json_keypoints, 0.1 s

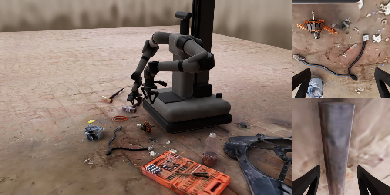R 203 -387 23, -7 -8 -99, 71 -71 0, 52. L 297 182 278, -2 1 -100, -1 100 1, 89. Camera 868 1701 882, -32 -88 -34, -94 34 0
{"right": {"points": [211.5, -378.2, 142.7, 177.1, -361.9, 23.3, 228.1, -413.0, 23.4]}, "left": {"points": [298.9, 181.3, 398.4, 296.6, 236.7, 278.7, 297.4, 127.3, 278.1]}}

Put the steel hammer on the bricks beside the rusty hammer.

{"right": {"points": [214.1, -374.5, 141.4, 181.0, -356.3, 21.7, 233.8, -407.6, 21.9]}, "left": {"points": [298.9, 181.3, 398.4, 296.6, 236.5, 278.7, 297.4, 127.5, 278.1]}}
